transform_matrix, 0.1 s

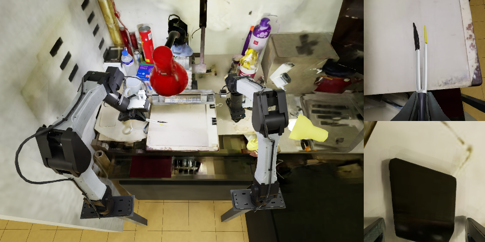R 416 -295 10, -1 -16 -99, -100 -10 2, 72. L 300 146 201, -8 -58 -81, -99 14 -1, 9. Camera -137 -5 855, 53 -1 -85, -5 -100 -2
right matrix: 0.099 -0.995 -0.008 0.416 -0.983 -0.096 -0.158 -0.295 0.156 0.024 -0.987 0.010; gripper: 0.072
left matrix: -0.117 -0.990 -0.076 0.300 -0.805 0.139 -0.576 0.146 0.581 -0.006 -0.814 0.201; gripper: 0.009

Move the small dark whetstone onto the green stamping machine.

right gripper: 0.068
left matrix: -0.117 -0.990 -0.076 0.299 -0.805 0.139 -0.576 0.146 0.581 -0.006 -0.814 0.201; gripper: 0.000
